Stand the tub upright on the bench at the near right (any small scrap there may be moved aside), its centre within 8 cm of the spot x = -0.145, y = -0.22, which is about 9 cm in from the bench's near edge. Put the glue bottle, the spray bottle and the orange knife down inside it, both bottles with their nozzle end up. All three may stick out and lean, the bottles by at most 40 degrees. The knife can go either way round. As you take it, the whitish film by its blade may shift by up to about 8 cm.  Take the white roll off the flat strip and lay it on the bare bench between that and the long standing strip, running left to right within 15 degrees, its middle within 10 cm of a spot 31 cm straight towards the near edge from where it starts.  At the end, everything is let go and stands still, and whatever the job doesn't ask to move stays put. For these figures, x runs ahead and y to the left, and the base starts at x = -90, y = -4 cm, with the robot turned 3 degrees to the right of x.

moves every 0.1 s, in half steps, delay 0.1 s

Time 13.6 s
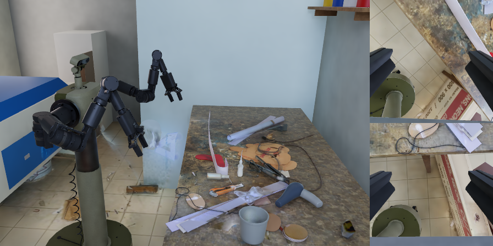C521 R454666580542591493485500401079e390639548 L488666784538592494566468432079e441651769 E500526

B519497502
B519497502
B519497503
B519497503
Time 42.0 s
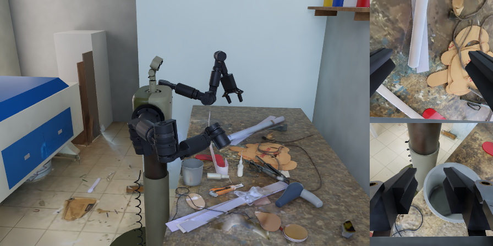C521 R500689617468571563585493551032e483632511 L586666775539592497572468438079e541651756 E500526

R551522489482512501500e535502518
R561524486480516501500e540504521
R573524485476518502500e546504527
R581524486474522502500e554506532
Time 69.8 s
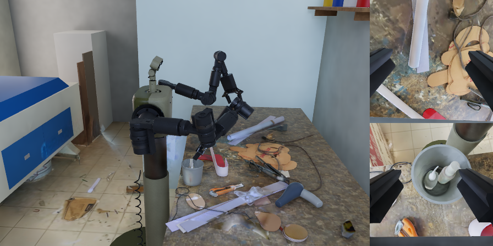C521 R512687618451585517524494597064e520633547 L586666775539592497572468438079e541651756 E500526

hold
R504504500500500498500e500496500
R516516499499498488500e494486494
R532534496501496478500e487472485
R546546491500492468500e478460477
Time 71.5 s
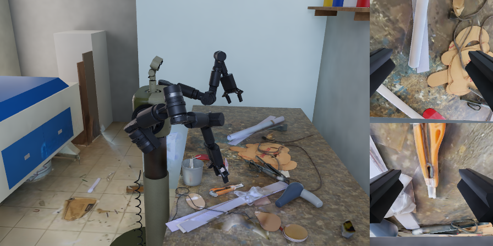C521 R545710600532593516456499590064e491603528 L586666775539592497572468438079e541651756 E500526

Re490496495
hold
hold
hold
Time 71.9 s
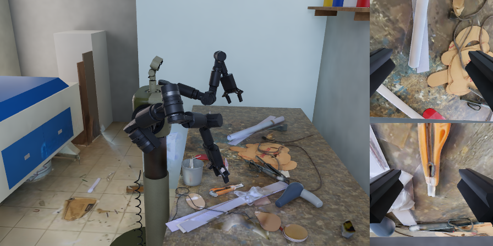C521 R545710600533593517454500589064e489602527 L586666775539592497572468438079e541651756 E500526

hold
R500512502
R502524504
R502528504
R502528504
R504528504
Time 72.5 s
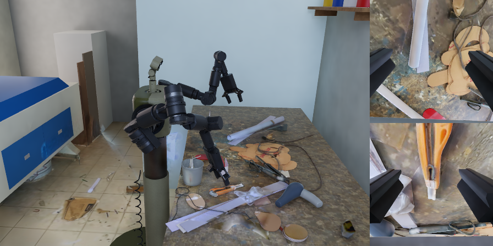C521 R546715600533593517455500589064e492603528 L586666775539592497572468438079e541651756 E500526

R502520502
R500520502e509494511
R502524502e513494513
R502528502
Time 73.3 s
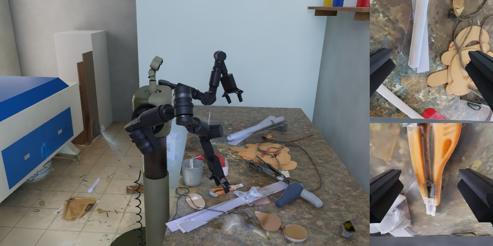C521 R546725601533593517454500589064e498605532 L586666775539592497572468438079e541651756 E500526

R500510502
R500508500500500500493e503492510
R500502500500500500493e499490508
R500500500500500500487
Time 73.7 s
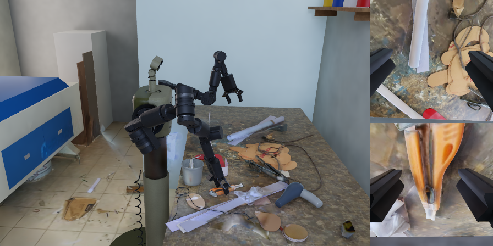C521 R546727601533593517454500589056e499605532 L586666775539592497572468438079e541651756 E500526

R500500500500500500487
R500500500500500500487
R500500500500500500487
R500500500500500500487
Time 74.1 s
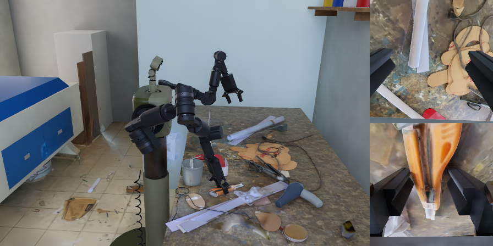C521 R547727601533593517454500589042e499604533 L586666775539592497572468438079e541651756 E500526

R500500500500500500493
R500500500500500500493
R500488500500500500493
R500476500
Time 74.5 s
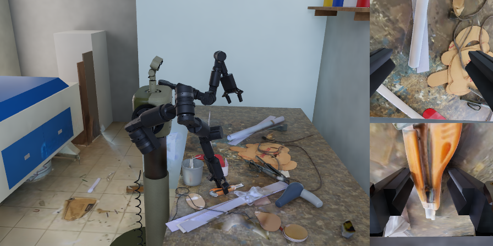C521 R546726601533593517454500589041e498604533 L586666775539592497572468438079e541651756 E500526

R500472500
R500472500
R502472500
R502472500
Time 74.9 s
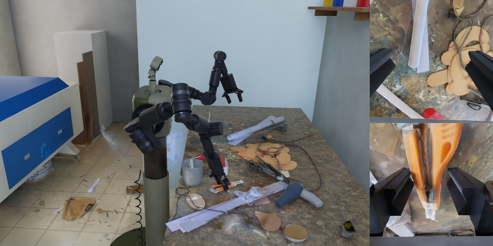C521 R546720601533593517454500589041e495601532 L586666775539592497572468438079e541651756 E500526

R500470500e482478501
R500476500e484478503
R502490500
hold
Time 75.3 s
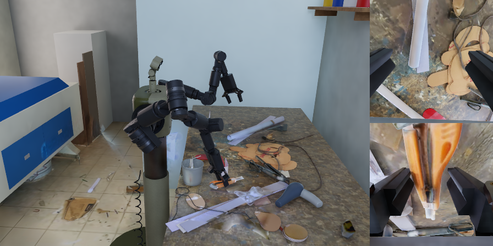C521 R546716601533593517454500589041e492599532 L586666775539592497572468438079e541651756 E500526

hold
hold
R500496502502504502490e500504498
R501490510507516510490e506512496
R500480524513532519490e516522497
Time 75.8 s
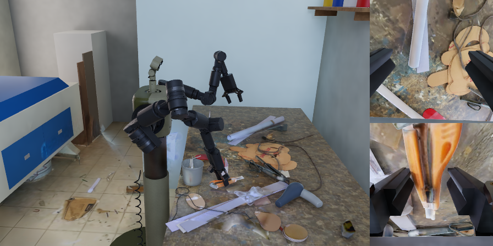C521 R547715602531593517459497591041e493600532 L586666775539592497572468438079e541651756 E500526

R490470537518544529490e522530497
R477456552525550538490e526536496
R462440563529550548490e526542494
R446420570532548556490e528546496
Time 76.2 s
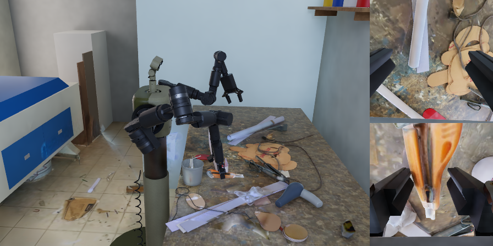C521 R542705612512596526499474597041e498607531 L586666775539592497572468438079e541651756 E500526

R436398570532542560490e526546496
R434384562532532560490e524542498
R437376550532522556490e520538499
R446386532527514546490e514532499
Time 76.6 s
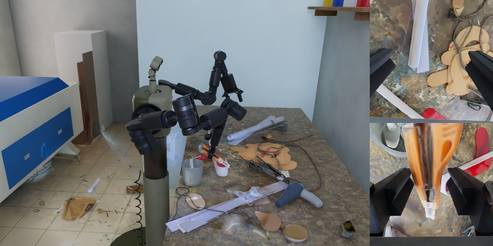C521 R529680626480585548538461584041e503615530 L586666775539592497572468438079e541651756 E500526

R461410517520508535490e510524499
R478444507511504519490e508514499
R490478503505500508490e504506500
R498496500
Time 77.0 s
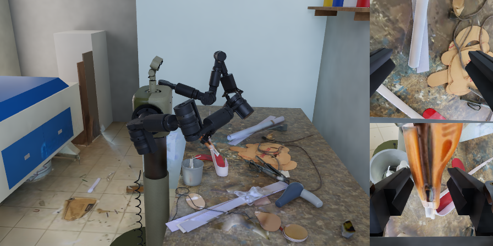C521 R523667628468576557548461578041e504619530 L586666775539592497572468438079e541651756 E500526

hold
hold
hold
R498500502500502504490e506506504
R492500505499502518490e523526515
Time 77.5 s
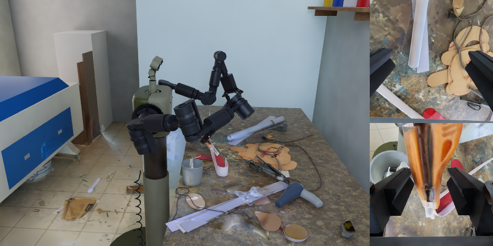C521 R523667628468575558549461578041e506622531 L586666775539592497572468438079e541651756 E500526

R486500505500502538490e544550531
R482502507501500552490e555576542
R478500503502500558490e556592550
R476500500502498562490e545600549
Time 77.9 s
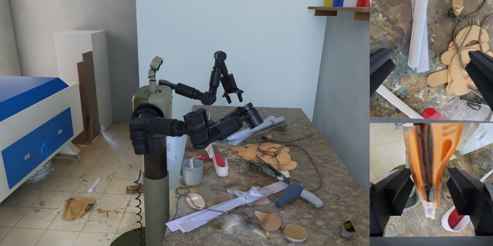C521 R520667628445559559561481577041e514635538 L586666774539592497572468438079e541651756 E500526

R480502495504496558490e535598550
R485500493505496546490e521580539
R490500495504498530490e510550523
R496502498501500512490e503520508
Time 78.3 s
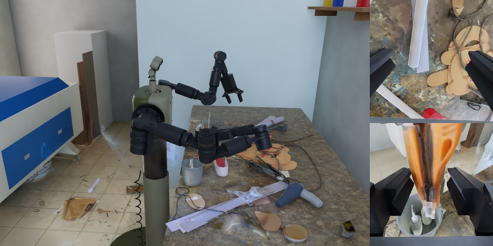C521 R517667627427535558563501578041e520650546 L586666775539592497572468438079e541651756 E500526

hold
hold
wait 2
R500512500
R498524500
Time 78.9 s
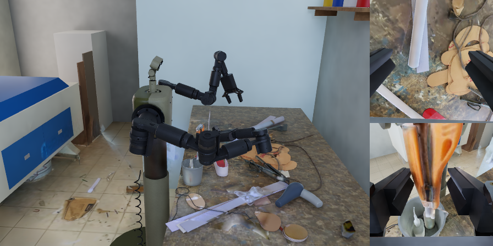C521 R517668627427534558563501578041e520653546 L586666775539592497572468438079e541651756 E500526

R498526500
R500528500
R500528500
R498528500
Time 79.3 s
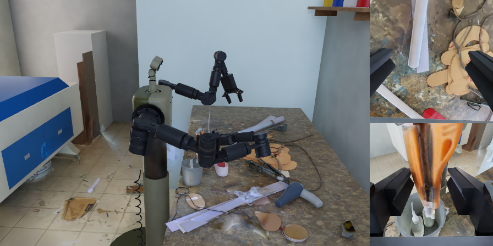C521 R516674627426535558562501578041e520655546 L586666775539592497572468438079e541651756 E500526

R500518500
R500518500
R500524500
R500528498
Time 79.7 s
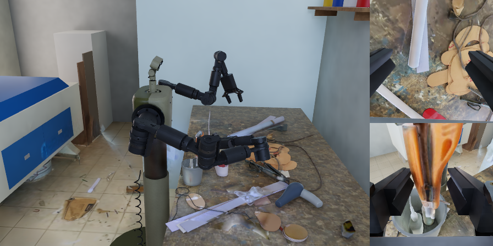C521 R516679627426535558562501578041e519658546 L586666775539592497572468438079e541651756 E500526

R498528500
R498528500
R500528500
R500518500
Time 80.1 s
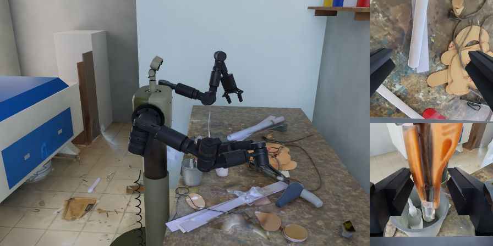C521 R516684627426534558562501578041e519660546 L586666775539592497572468438079e541651756 E500526

R498518500
R500526500
R500528500
R498526500
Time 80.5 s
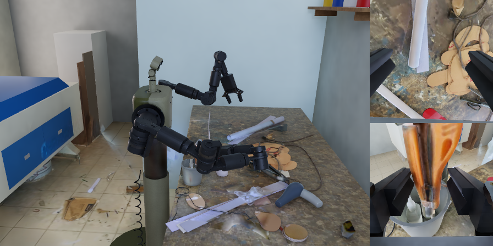C521 R516689627427535558563501578041e518662546 L586666775539592497572468438079e541651756 E500526

R498528500
R500528500
R500518500
R500512500
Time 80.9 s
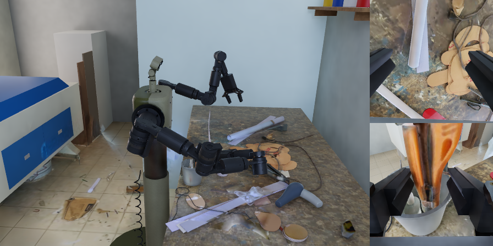C521 R516695627427535559563501578041e518665546 L586666775539592497572468438079e541651756 E500526

R500512500
R500508500500500500518
R500502500500500500518
R500500500500500500515
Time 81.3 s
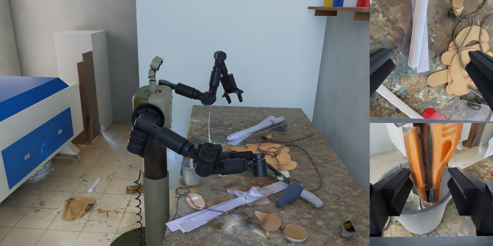C521 R516696627427535559563501578054e518665547 L586666775539592497572468438079e541651756 E500526

hold
hold
hold
hold
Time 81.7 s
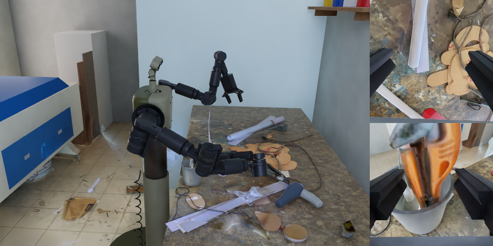C521 R516696627427535559563501578057e518665547 L586666775539592497572468438079e541651756 E500526

R508496493
R517492487
R521490485
R519490483
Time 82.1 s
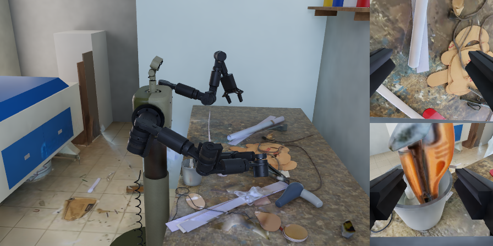C521 R519695625427534559563502578057e519664548 L586666775539592497572468438079e541651756 E500526

R521490483
R521490485
R517492489
R511484491
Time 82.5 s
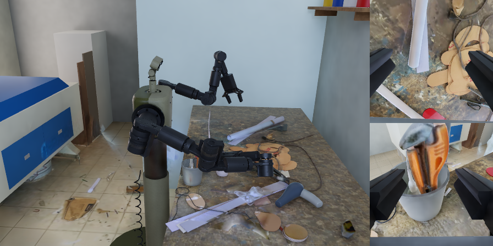C521 R523693621427534559563502578057e521661551 L586666775539592497572468438079e541651756 E500526

R508476493
R508474493
R508474493
R508474493
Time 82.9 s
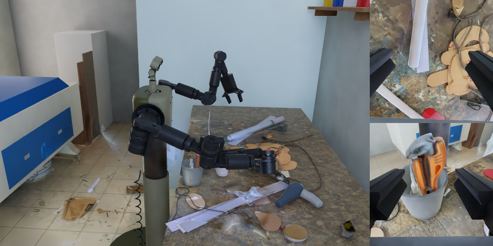C521 R525688620427534559563502578057e522659552 L586666775539592497572468438079e541651756 E500526

R508474495
R508474495
R506482496
R506482496
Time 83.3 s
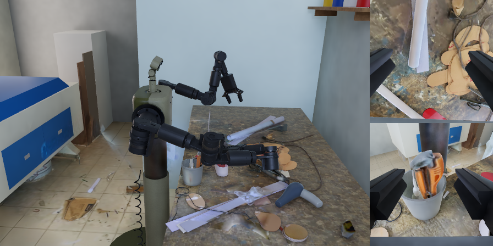C521 R526683619427534559563502578057e523655553 L586666775539592497572468438079e541651756 E500526

R508476493
R508472493
R508474495
R508474495
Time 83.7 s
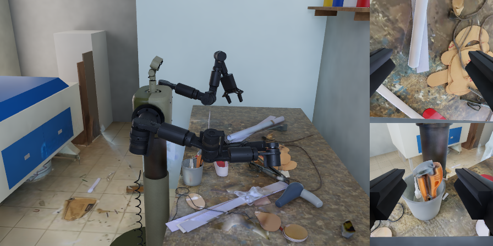C521 R528678618427534559563502578057e524652555 L586666775539592497572468438079e541651756 E500526

R508474493
R508474493
R504482496
R502492500
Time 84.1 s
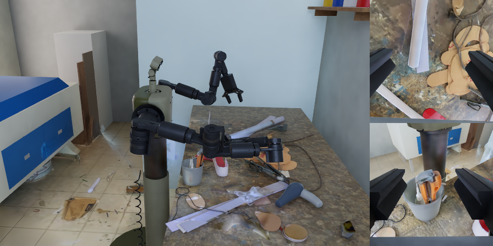C521 R529673616427534559563501578057e525649557 L586666775539592497572468438079e541651756 E500526

Re502488504
hold
hold
hold
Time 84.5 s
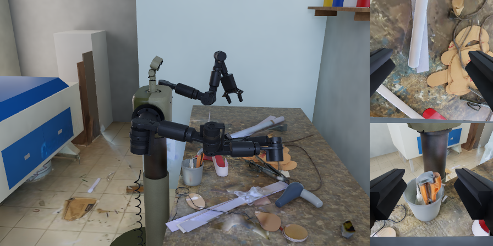C521 R529673616426534558563502578057e525648557 L586666775539592497572468438079e541651756 E500526

hold
L510500505504502498500e502502506
L538502522512504497500e505508520
L571506539520506497500e509512538
L598516550526508496500e512516553
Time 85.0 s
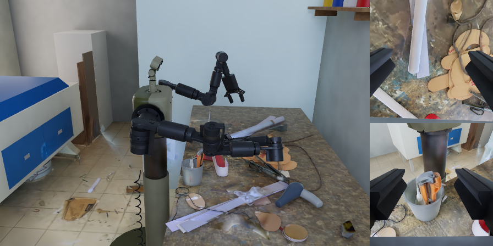C521 R529673616426534558563502578057e525647557 L594666779540591504569472433079e542653761 E500526

L614534553530510498500e510520565
L618560556528512502500e507524576
L612590557522512507500e503522580
L592614560517508509500e499522578
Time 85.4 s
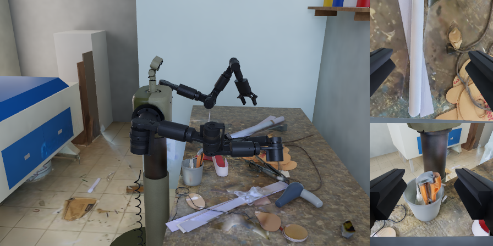C521 R529673616426534558563502578057e525647557 L620678790541589519563487424079e543657775 E500526

L569632566511504513500e497520574
L547632569507500514500e495514569
L526620564503496510500e492514557
L510594557501494508500e493512543
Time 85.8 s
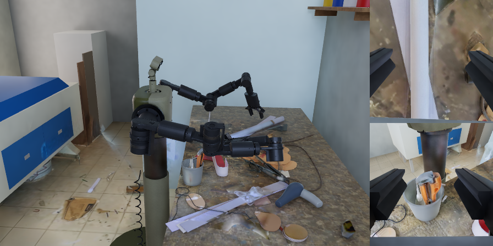C521 R529673616426534558563502578057e525647557 L631706804532592524564498423079e543660788 E500526

L501558538500496506500e496504526
L499522516e499502510
L500504502
hold
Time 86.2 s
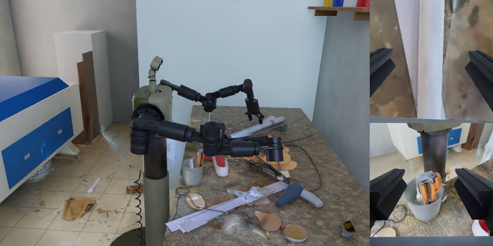C521 R529673616426534558563502578057e525647557 L631713809529592525565500424079e542661793 E500526

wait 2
L502510502500500500495
L502524504500500500495
L500528504500500500494
L500528504
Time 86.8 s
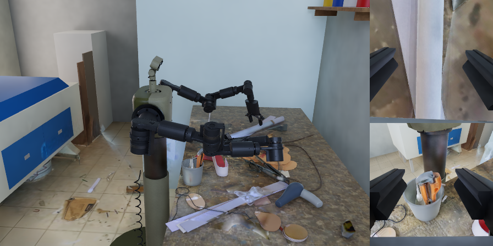C521 R529673616426534558563502578057e525647557 L631717809529592525565500424073e541663793 E500526

L502526504500498500494
L502524502500498500495
L502522502
L502518502
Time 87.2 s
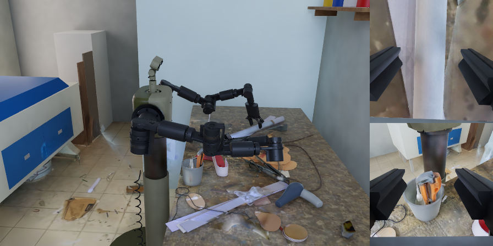C521 R529673616426534558563502578057e525647557 L632722810529592525566499425066e541665793 E500526

L502514500
L502510500
L500506500500500500495
L500502500500500500495
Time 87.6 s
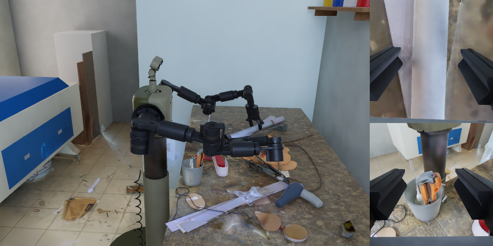C521 R529673616426534558563502578057e525647557 L632725810529592525566500425066e540666793 E500526

L500500500500500500495
L500500500500500500494
L500500500500500500494
L500500500500500500494
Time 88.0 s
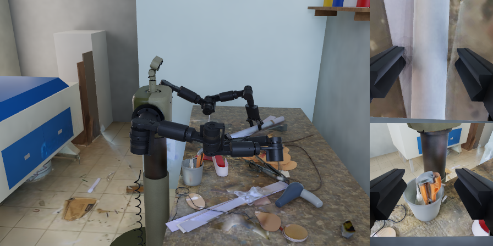C521 R529673616426534558563502578057e525647557 L632725810529592525566500425054e540666793 E500526

L500500500500500500494
L500500500500500500494
L500500500500500500494
L500500500500500500494
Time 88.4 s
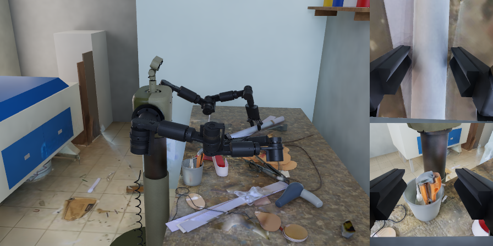C521 R529673616426534558563502578057e525647557 L632725810529592525566500425047e540666793 E500526

L500500500500500500495
L500500500500500500494
L500500500500500500494
L500500500500500500495
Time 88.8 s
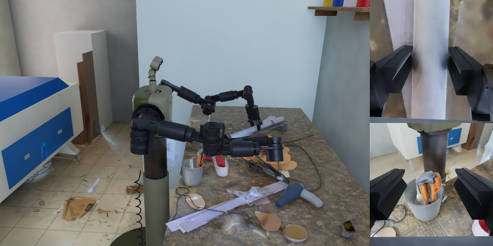C521 R529673616426534558563502578057e525647557 L632725810529592525566500425040e540666793 E500526

L500500500500500500495
L500488500500500500507
L500476500
L500472500
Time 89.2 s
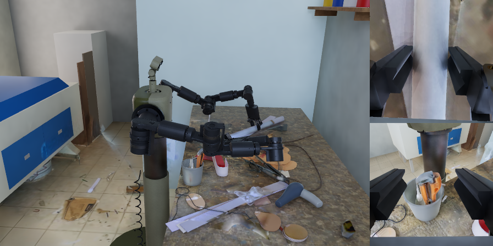C521 R529673616426534558563502578057e525647557 L632723810529592525566499425040e541665793 E500526

L500470500
L500470500
L500474500
L502486500
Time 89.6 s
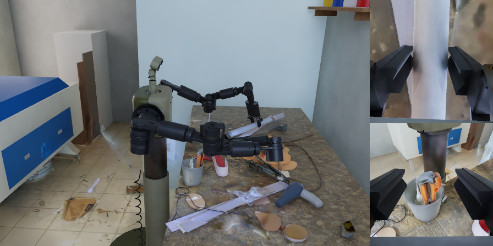C521 R529673616426534558563502578057e525647557 L632717810529592525566499425040e541662793 E500526

L500496500
hold
hold
hold
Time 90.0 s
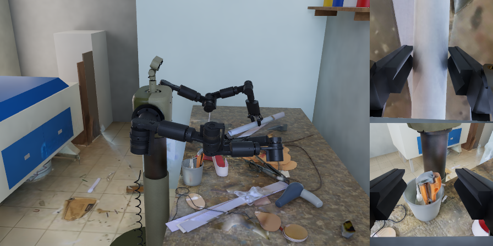C521 R529673616426534558563502578057e525647557 L632716810529592525566499425040e542661793 E500526

hold
L500498500e498500504
L498494502498494498500e499502508
L492490505496488494500e495506516
L486488507494484494500e492510525
L480486507492480495500e492506531
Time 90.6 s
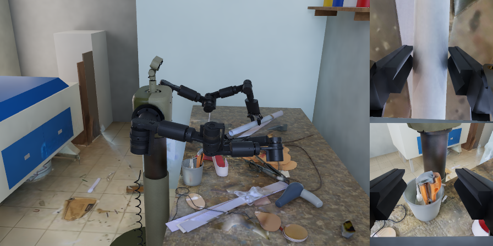C521 R529673616426534558563502578057e525647557 L631714810530592524572495430040e541662796 E500526

L476482506491478493500e488508537
L468486504492476495500e487510541
L460490503492474497500e485508543
L450492499494476496500e481508547
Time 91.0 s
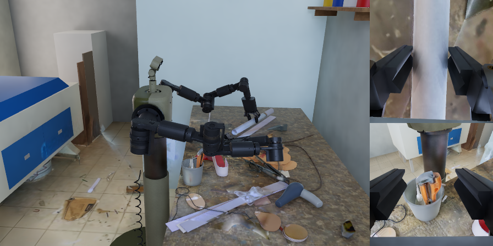C521 R529673616426534558563502578057e525647557 L624711811530592523583486446040e538664805 E500526

L440496498494476498500e479510550
L430504497496476500500e477508550
L422510495498478504500e477504548
L414514498498480506500e475502548
